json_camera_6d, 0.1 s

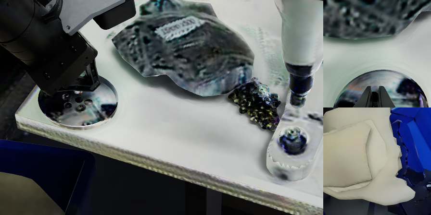R 385 182 412, 34 37 86, 74 46 -49, 98. L -82 -33 1053, 46 40 79, 53 59 -61, 8. Camera 751, -3 -70 -71
{"right": {"position": [0.385, 0.182, 0.412], "rotation": [0.583, -0.804, 0.113, 0.736, 0.465, -0.492], "gripper": 0.098}, "left": {"position": [-0.082, -0.033, 1.053], "rotation": [0.709, -0.703, -0.062, 0.531, 0.589, -0.609], "gripper": 0.008}}

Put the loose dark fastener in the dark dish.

{"right": {"position": [0.385, 0.182, 0.411], "rotation": [0.583, -0.805, 0.112, 0.736, 0.464, -0.492], "gripper": 0.098}, "left": {"position": [-0.082, -0.036, 1.050], "rotation": [0.708, -0.703, -0.067, 0.531, 0.594, -0.604], "gripper": 0.024}}
